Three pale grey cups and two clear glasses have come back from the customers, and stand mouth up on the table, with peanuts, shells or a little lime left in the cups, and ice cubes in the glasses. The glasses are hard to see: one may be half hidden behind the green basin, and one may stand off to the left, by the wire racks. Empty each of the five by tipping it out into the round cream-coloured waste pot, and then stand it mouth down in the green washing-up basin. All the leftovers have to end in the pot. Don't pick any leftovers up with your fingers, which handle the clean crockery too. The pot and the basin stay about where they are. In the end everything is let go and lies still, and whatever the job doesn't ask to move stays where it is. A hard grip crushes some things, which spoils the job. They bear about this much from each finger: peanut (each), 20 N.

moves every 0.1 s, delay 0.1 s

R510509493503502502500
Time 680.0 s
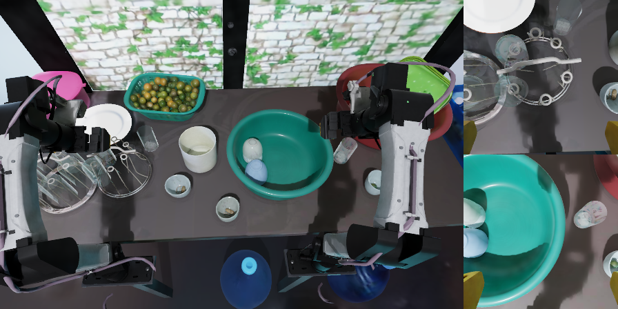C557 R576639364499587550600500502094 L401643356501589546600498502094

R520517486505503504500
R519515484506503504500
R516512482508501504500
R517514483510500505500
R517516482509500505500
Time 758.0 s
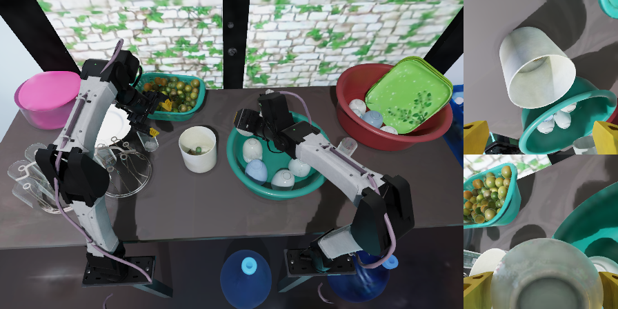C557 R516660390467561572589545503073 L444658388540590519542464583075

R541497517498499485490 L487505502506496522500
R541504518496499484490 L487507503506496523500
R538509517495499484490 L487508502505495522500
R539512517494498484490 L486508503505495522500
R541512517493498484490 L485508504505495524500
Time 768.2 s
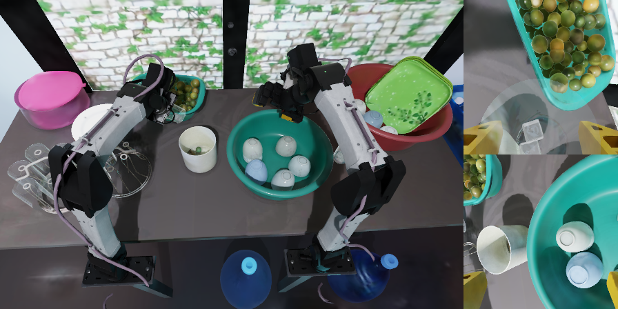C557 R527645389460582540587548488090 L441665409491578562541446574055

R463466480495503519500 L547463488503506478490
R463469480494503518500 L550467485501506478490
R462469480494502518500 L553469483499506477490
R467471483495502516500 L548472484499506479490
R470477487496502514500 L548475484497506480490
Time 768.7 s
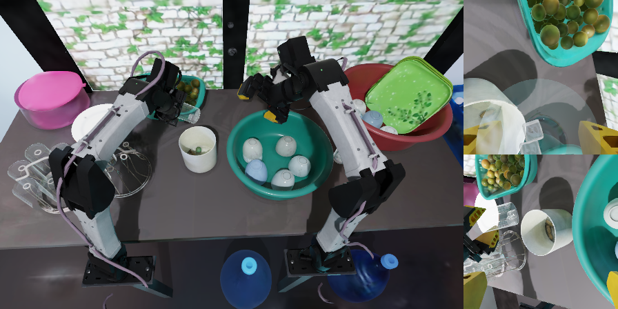C557 R514636383444575536574564482090 L455661404511581557533443575055

R472482490497502512500 L545479483496505481490
R474485490497501510500 L544480485496505482490
R481489490497501507500 L536482488497505485490
R485495493498501505500 L532483489498504486490
R487498495499500503500 L529482490498504487490
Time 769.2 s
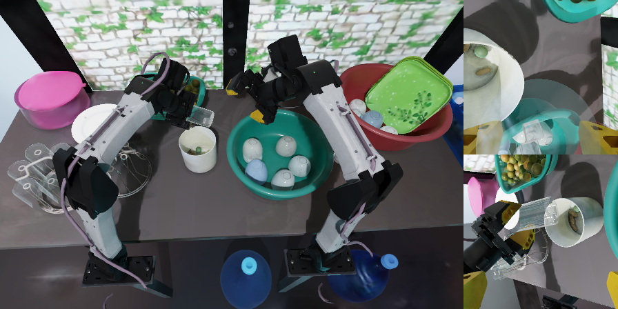C557 R505632382437569535566572478090 L466661398526583549527445579055

R488503495 L529482490498504488490
R490504495 L528482490499504489490
R491505496 L526482491499504490490
R491505496 L524482491499504490490
R491506496 L523482492500503490490
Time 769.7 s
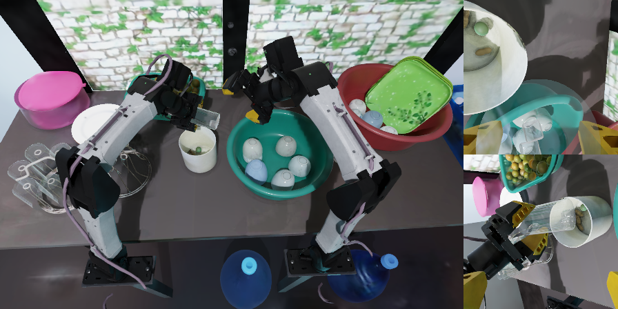C557 R502632382435567535565573479090 L471661396532584544525448582055

R491506496 L524482492500503490490
R493505497 L522482493500503491490
R495503497 L520482494501503492490
R496503497 L517482496502503493490
R496503497 L516482496502503494490
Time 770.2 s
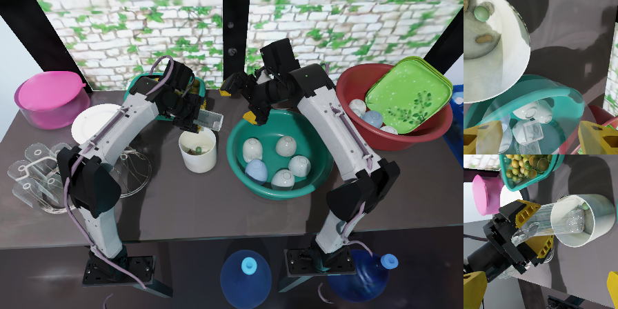C557 R501633382435567535564574479090 L474662394536584541523450583055

R496503497 L515482496503503494490
R497501498 L515481497503503494490
L512483497503502495490
L508486499502501496490
L503492499
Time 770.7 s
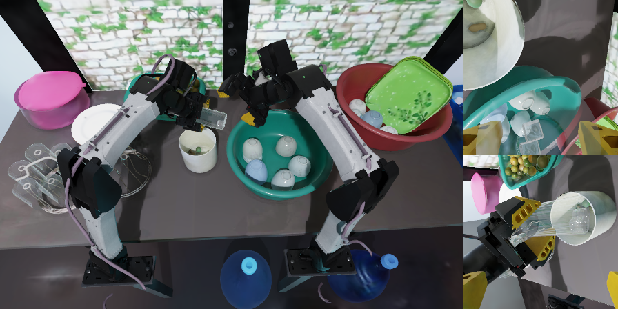C557 R500634381435568534564573478090 L477659394540582541523448582055

L501494500
L499497499
L499498499
L499498499
L499498499
hold
L499498500
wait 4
L507500495497501497490
L514502490494503493490
L519503487491504489490
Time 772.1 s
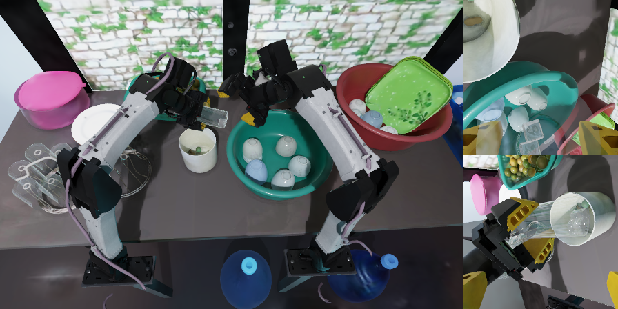C557 R500634381435568534565573478090 L478657393543581540521448582055

L522506485488505486490
L519508486486506484490
L515510487484507482490
L509512489482507481490
L504516491481507480490
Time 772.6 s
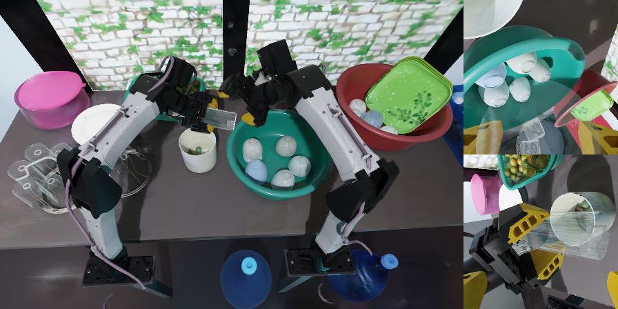C557 R500634381435568534565573478090 L486655388559575528519453587055

L498519494480506479490
L497519494479507479490
R499502500 L497517494478508478490
R497504500 L498515495478509477490
R496506500 L497517495478509477490
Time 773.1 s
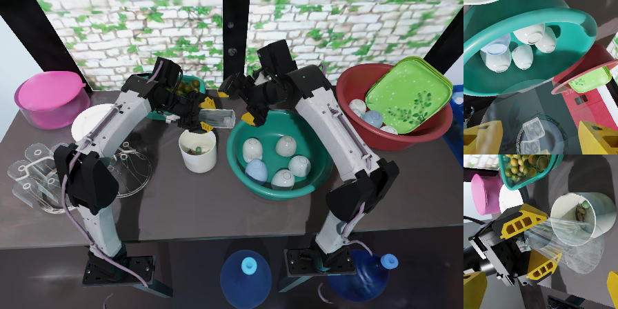C557 R499633381435567535564573478090 L485654387578561512514465593055

R496510500 L496516495478509476490
R496510500 L495513496479509476490
R497511500 L495510497480509476490
R497511500 L494509497481508476490
R498511501 L493507497482508477490
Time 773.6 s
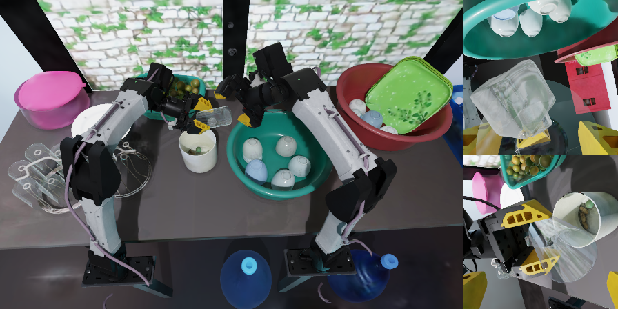C557 R497635381434567534564574479090 L483655386591541495515480597055

R497510501 L495507497486506482490
R497510500 L496508499489504488490
R497511500 L497508500492502492490
R497512500 L496510501493502494490
R498511501 L496512501493501495490
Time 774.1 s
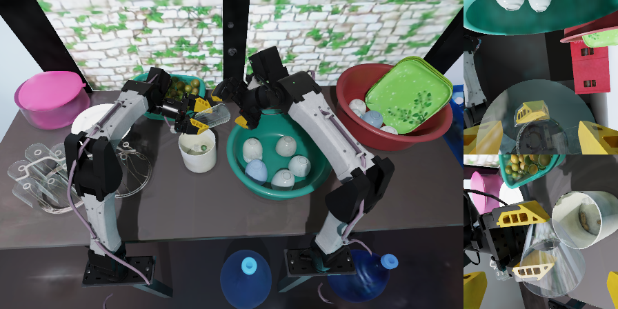C557 R495638382434567534564574479090 L483653385595527487517487598055

R498511501 L496512502494501495490
R494513502 L496511502495500497490
R491516502 L497509501495500498490
R490518503 L499506500
R494518503498502498500 L500503499
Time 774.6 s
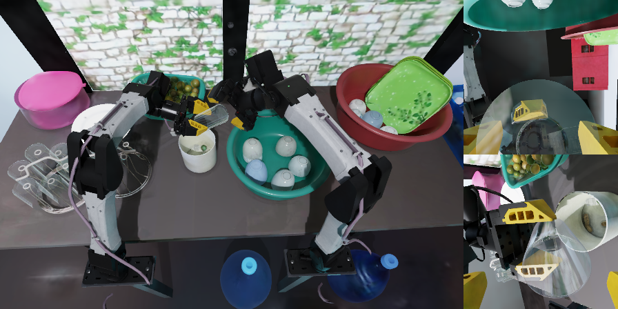C557 R492640382433566535563575480090 L482656386596523485517491598055

R495517503498502498500
R496515503498502498500
R496514503
R495516503498501498500
R495516503
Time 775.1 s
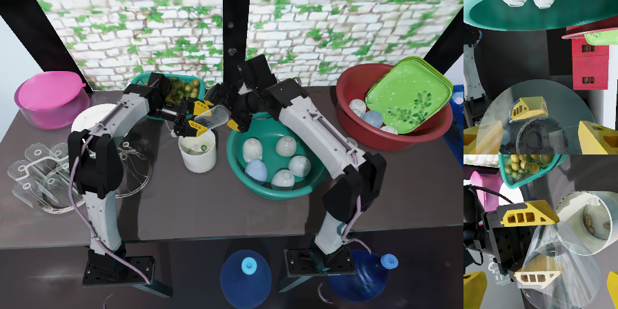C557 R489643383434566535563575480090 L482657386596522485517492598055

R497515502498501498500
R499512501498501498500
R501510501
R501509501
R501509501
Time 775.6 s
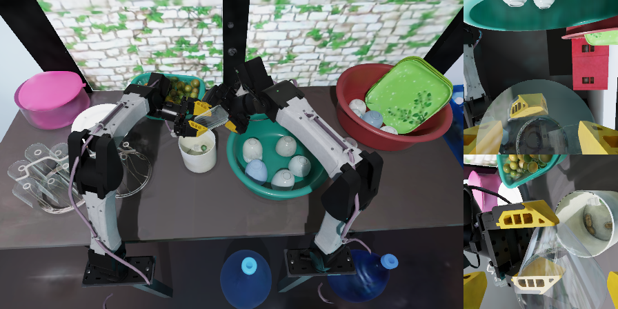C557 R488644383434566535563574479090 L482657386596522485517492598055

R501509501
R501507501
R500505501
R500502501
hold
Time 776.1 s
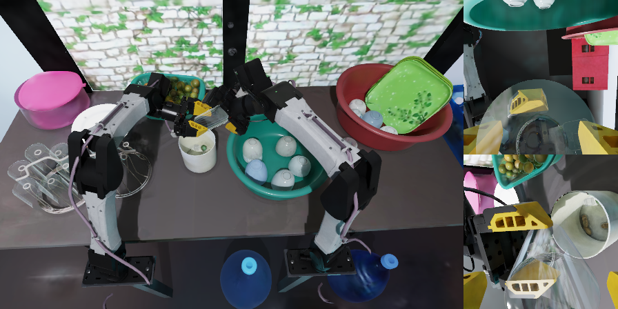C557 R488646384435568535564573478090 L482657386596522485517492598055

hold
hold
R500500500500500500460
R500500500500500500460
R500500500500500500460
R499498499500500501460
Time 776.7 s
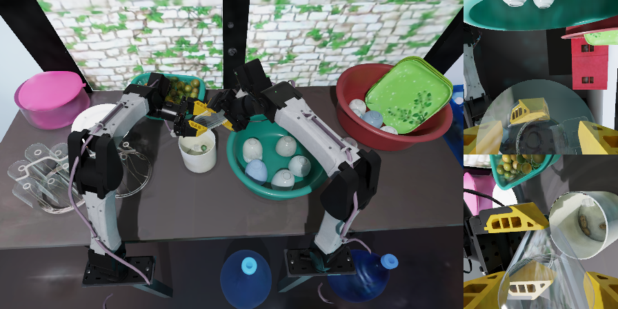C557 R488647384436568535565573478055 L481657386596522485517492598055

R499498499500499501460
R499498499500499501460
R500498499 L495491502503500500540
R500499500 L490484505506500499540
L476482508508500499530
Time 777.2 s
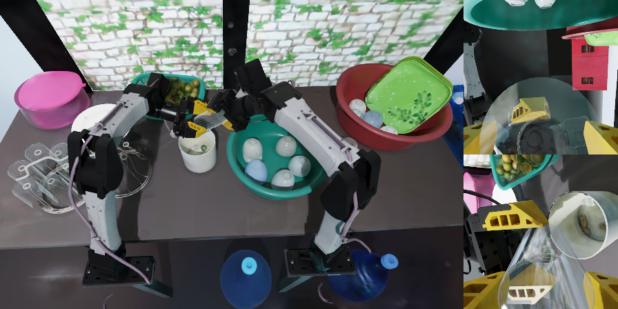C557 R488647384436568535565573477055 L481655385596522485517494598077

R500497500 L464488512508500499500
R500495500 L468502517510500499500
R500495500 L480514519514501499500
R500495500 L490515512511501500500
R505482499503500503490 L497511507507501500500
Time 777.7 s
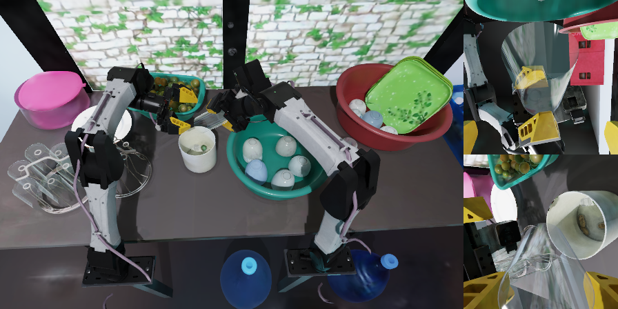C557 R488648384436569534565572477055 L471648387597521487516490598093

R511467499506501504490 L499510507503501501500
R515454498508501506490 L500511506
R515451497509501506490 L501511507
R524446502512501501490 L501512506
R533447505513500494490 L500512506
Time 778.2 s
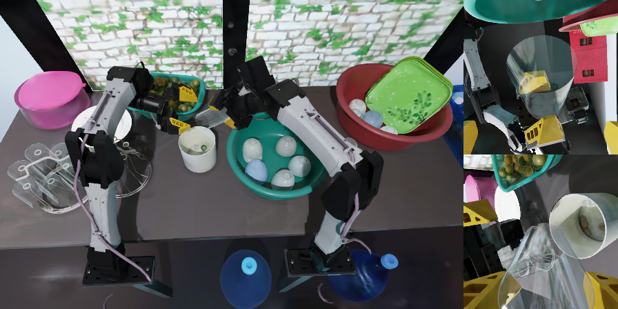C557 R490644384436568536564573477055 L471648387597521487517486598093

R529455507513499494490 L500512505
R531471517513499490490 L500512505
R536492521509499483490 L501512505
R534500523507500482490 L501512505
R534505526508500482490 L500510504
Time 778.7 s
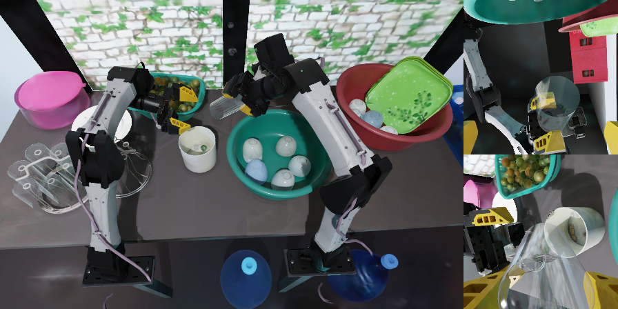C557 R502633386443572539573567483055 L471649387597521487517486598093

R536507525507499481490 L500506503
R538507525506499481490
R539512527506499481490
R538516526506499480490
R539519524504499479490
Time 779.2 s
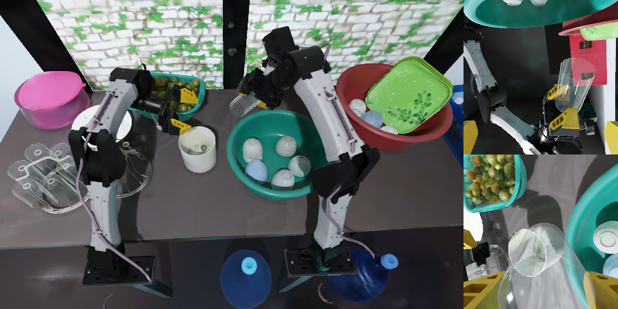C557 R514639394459582540585550485055 L471651388596522486517488598093

R538521523503498479490
R539523523503498478490
R536522520502499479490
R533522516500499479490
R529522512499499480490
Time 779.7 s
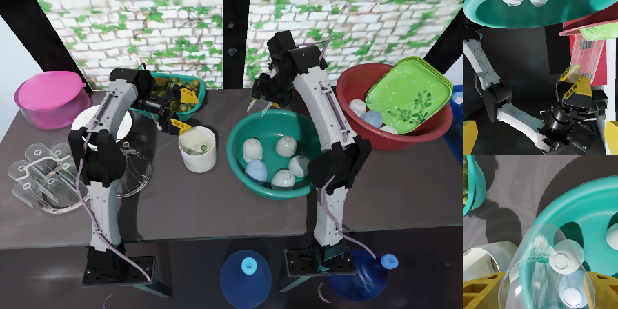C557 R526650402478589539595529487055 L471651388596523486517487598093

R526518511499499482490
R524513508499500484490
R520511505499501488490
R516508504499501491490
R514506501499501493490
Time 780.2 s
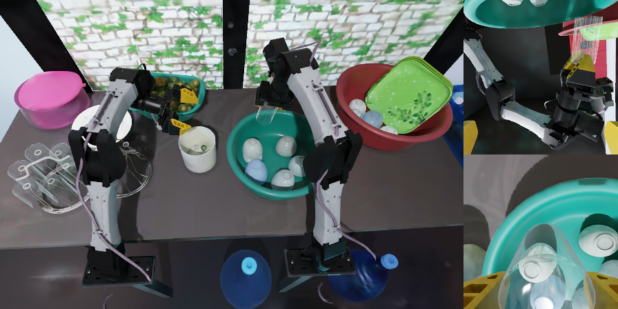C557 R531658404491594534598513489055 L471651388596523486517487598093

R512509500498501494490
R512512499497501494490
R512513498496501494490
R512511499497501494490
R511509500497502495490
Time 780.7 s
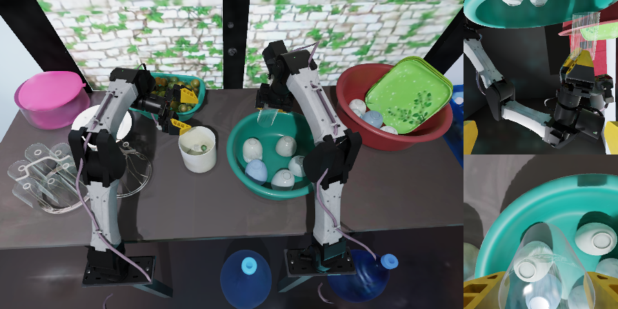C557 R531660404493595532599511489055 L471651388596523486517487598093

R511508500498502495490
R511506501498502495490
R511505500499502495490
R511504501499502495490
R511504500499501495490
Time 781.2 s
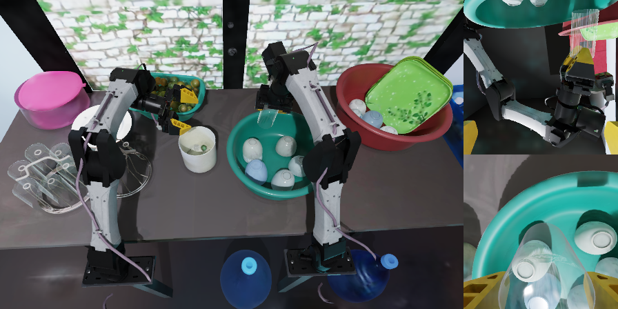C557 R532661404494595531599510489055 L471651388596523486517487598093

R509503500499501496490
R507502500
R503502500
hold
hold
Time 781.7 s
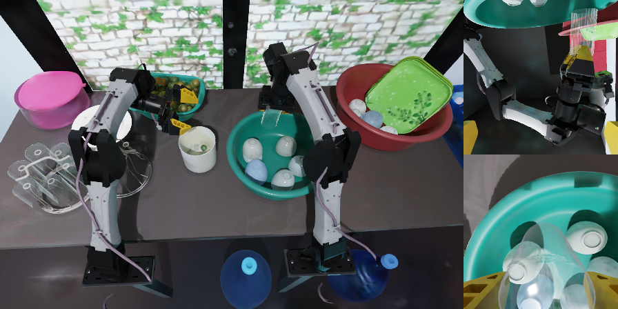C557 R534662404498595530599506487055 L471651388596523486517487598093

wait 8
R499509502498500500490
R499521504495500499490
R499533505492500498490
R499540506491500498490
R500542505492500498490
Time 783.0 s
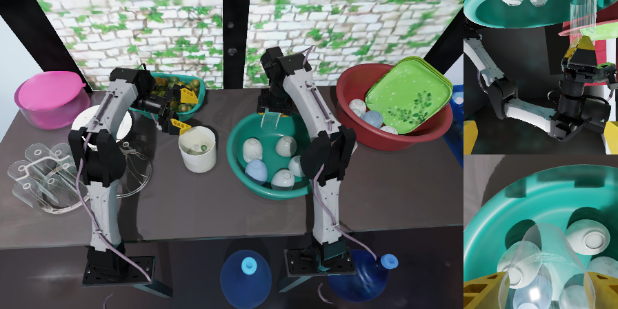C557 R534669405500597524599503487055 L471651388596523486517487598093

R500543504493500498490
R501544500494500499490
R501541498495500499490
R502536495496500500490
R502523495
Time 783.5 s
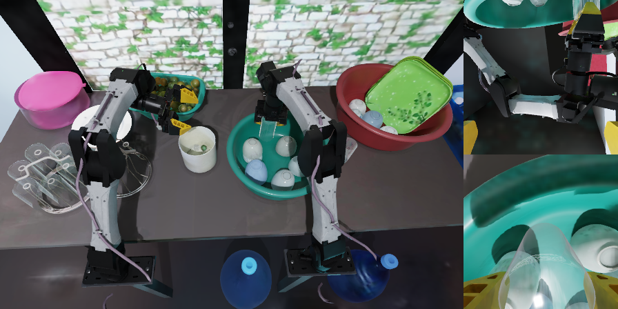C557 R534684407502598519599500487055 L471651388596523486517487598093

R502517495
R501512497
R501511497
R501509495
R501508495
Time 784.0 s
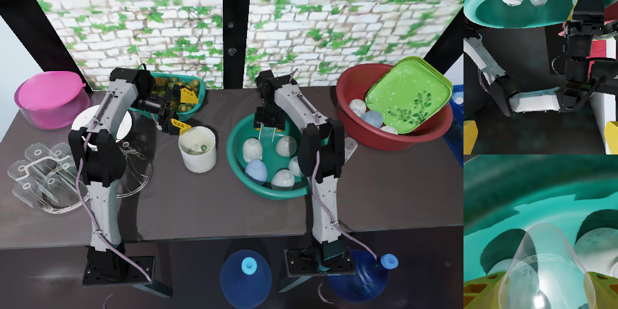C557 R534692407502598517599500487055 L471651388596523486517487598093

R501507496
R501506496
R501505496
R502503496
R502502495
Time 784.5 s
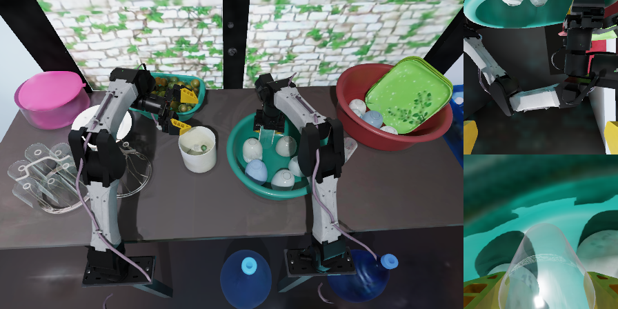C557 R534695407502598517599500487055 L471651388596523486517487598093

R502502495
R502502495
R502502495
R502502495
R501502495
R501502496
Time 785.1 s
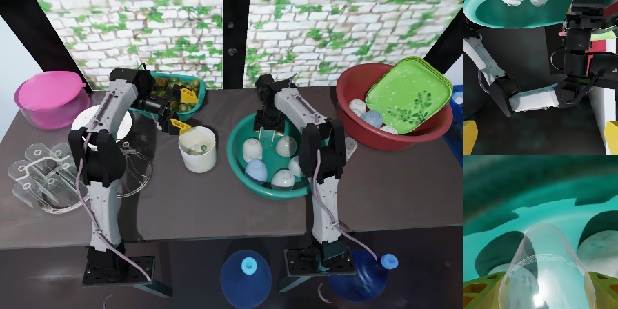C557 R534695407502598518599500487055 L471651388596523486517487598093

R501502496
R501502496
R500502497
R500502497
R500502498
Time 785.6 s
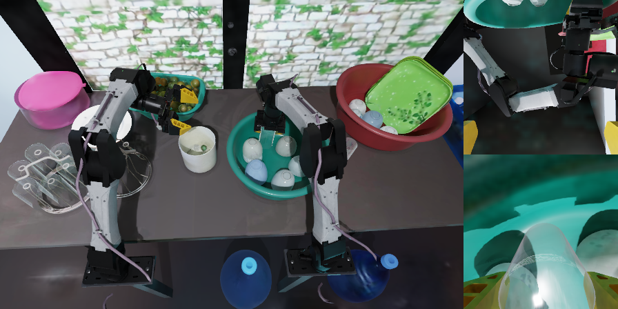C557 R534695407501598518599501487055 L471651388596523486517487598093

R500502499
R500502499
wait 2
R500501500499500499534
R500501500499500499534
R499501501500500500526
R498500504
R498500503
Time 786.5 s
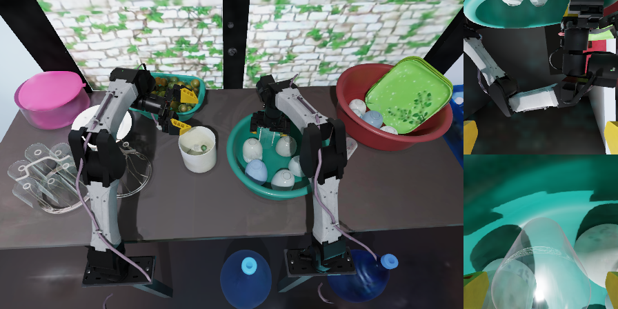C557 R535695405502599516599500487087 L471651388596523486517487598093

R498500504
R497495508
R496490512
R496474511
R497460507
R506456500508500502507
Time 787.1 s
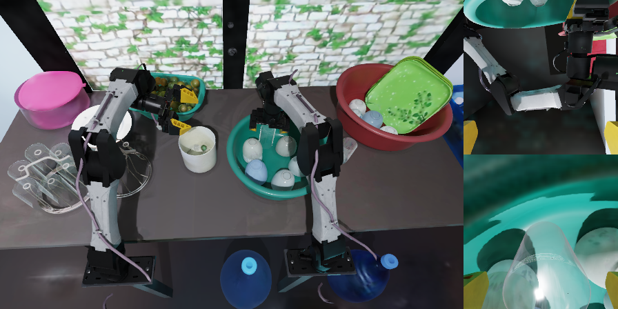C557 R534692407502599515599499487087 L471651388596523486517487598093

R515460496513500504507
R528465485514500504484
R535460480516499505481
R529464482514498504491
R528472481513498503500
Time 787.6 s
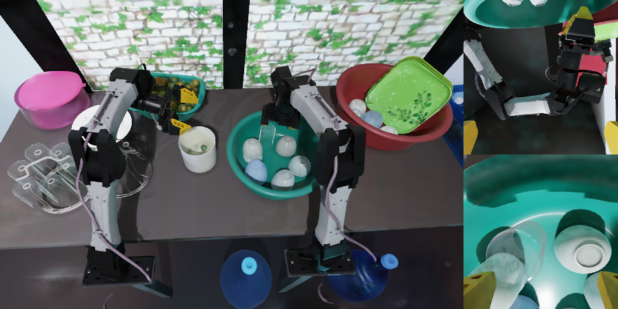C557 R543681404499596529599506485075 L471651388596523486517487598093

R529480480513497504500
R531483478513497504500
R533481478515497504500
R532482477516496504500
R532486475516496504500
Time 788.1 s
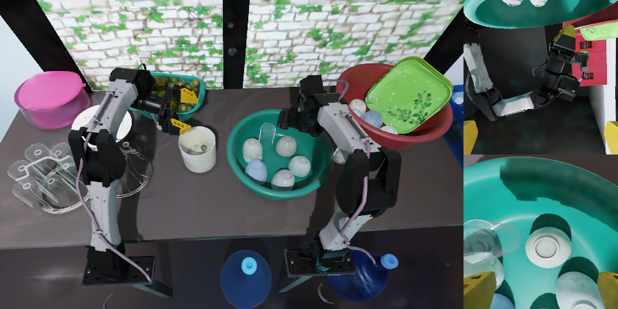C557 R557677397495589546598513486075 L471651388596523486517487598093

R520489481511496502500
R518491482511495502500
R522493482514495503500
R530494476516496504500
R519491482512495503500
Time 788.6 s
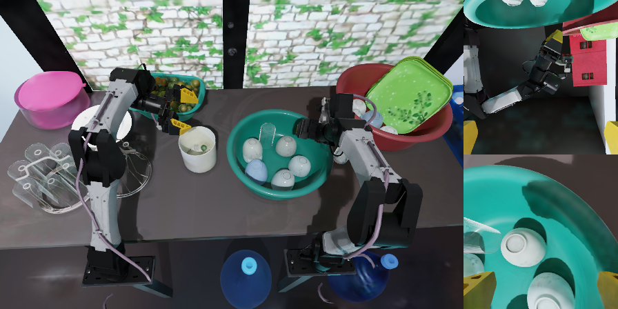C557 R571676389492579561597519488075 L471651388596523486517487598093

R515494482512493503500
R519497483515493503500
R526500477516494503500
R514496483513493502500
R511497484513491502500
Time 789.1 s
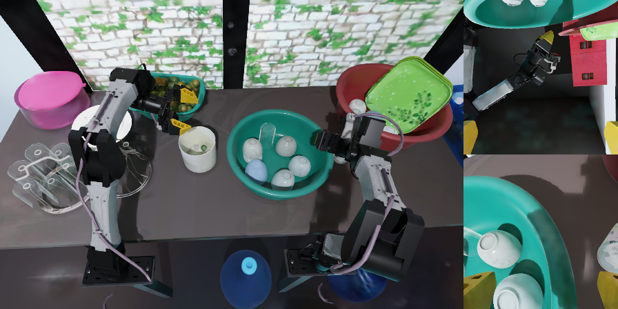C557 R585678381490567574597524490075 L471651388596523486517487598093

R516499484515491502500
R523503479517492502500
R510500485513491502500
R508501486514489501500
R514502486516489500500
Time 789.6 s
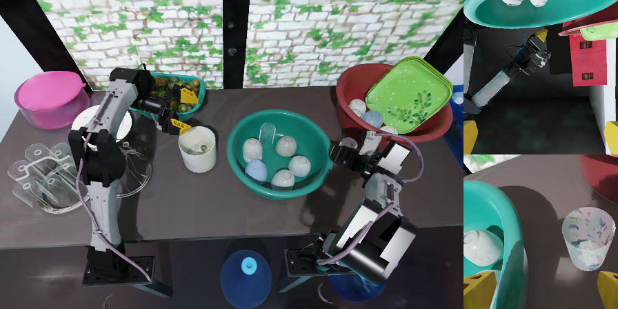C557 R596681375487554583596527497075 L471651388596523486517487598093

R520510482516490501500
R518516483516488500500
R515515486518486498500
R509511490515487497500
R504509496515486495500
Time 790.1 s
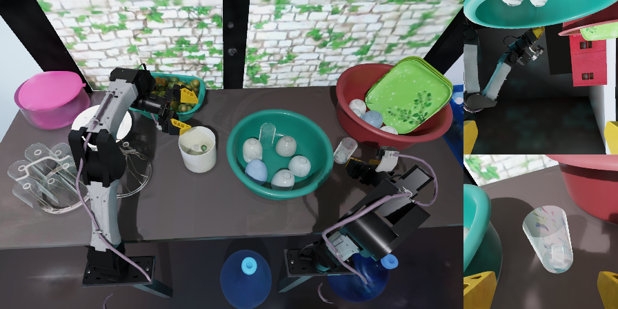C557 R610688369484537592597525507075 L471651388596523486517487598093

R502507501515487492500
R501507501512489493500
R495504504508491493500
R492500508506493492500
R491499510505494493500
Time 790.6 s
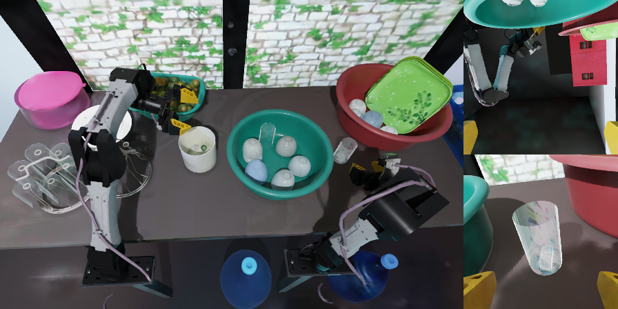C557 R614692369478526594597513519075 L471651388596523486517487598093

R489501510503495495500
R488504509502495497500
R490504509501496496500
R491505509500497496500
R492504508500498496500
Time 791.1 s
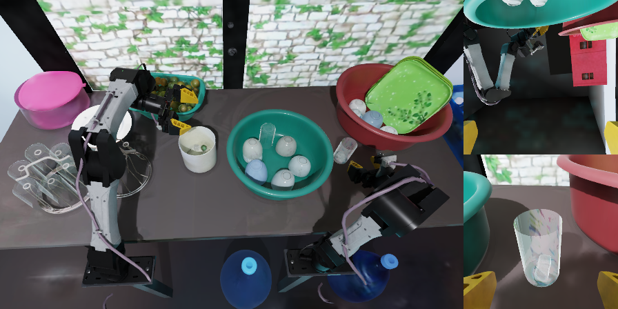C557 R612692373476523594597504524075 L471651388596523486517487598093

R494503506
R495504503
R495504502
R495503502
R495503502
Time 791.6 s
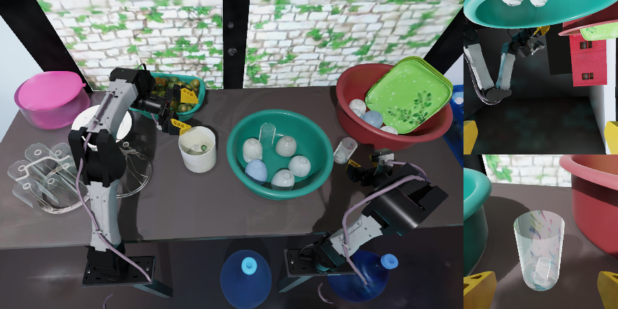C557 R612692374476524594597501525075 L471651388596523486517487598093

R496502501
R498501501
hold
hold
hold
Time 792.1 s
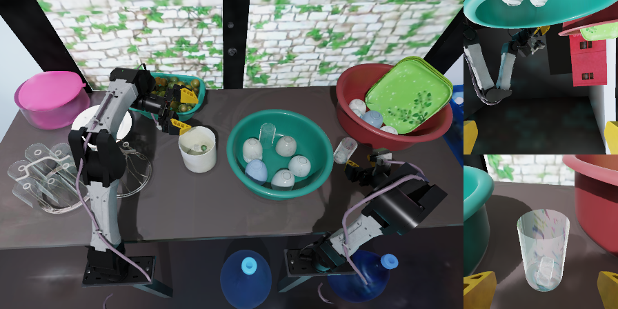C557 R611692374475524594597501526075 L471651388596523486517487598093

hold
R496504510
R493507519
R491511525499500503500
R493511524497502505500
R497508522497503505500
R502502516499503503500
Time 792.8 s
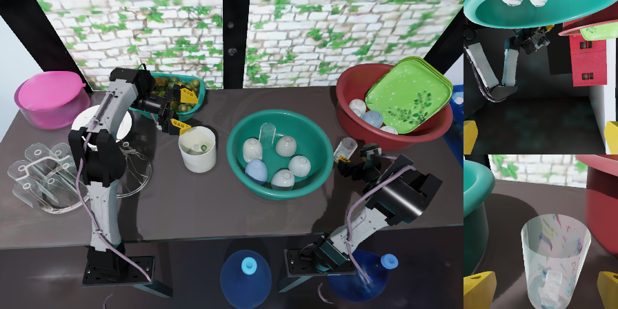C557 R606696382472524593596499529075 L471651388596523486517487598093

R505498516500503502500
R506496516500503501500
R505495516
R505495515
R506495513
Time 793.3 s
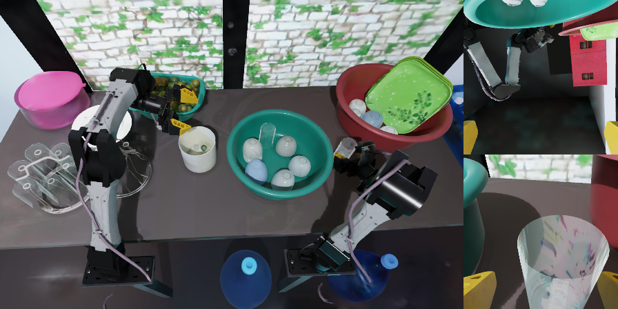C557 R605698386473525593596501528075 L471651388596523486517487598093

R506495513
R506495514
R505495514
R505494511
R506494508
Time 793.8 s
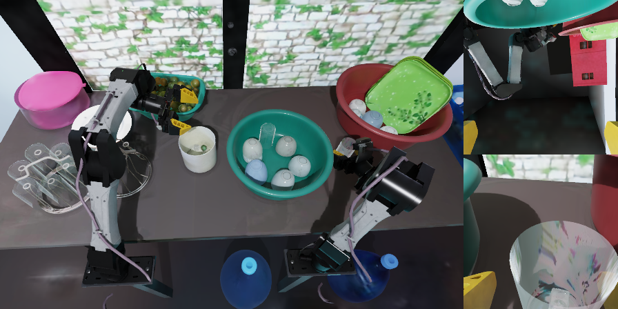C557 R604699390473526593596501527075 L471651388596523486517487598093

R507493506
R507493506
R507493506
R507493506
R505494505
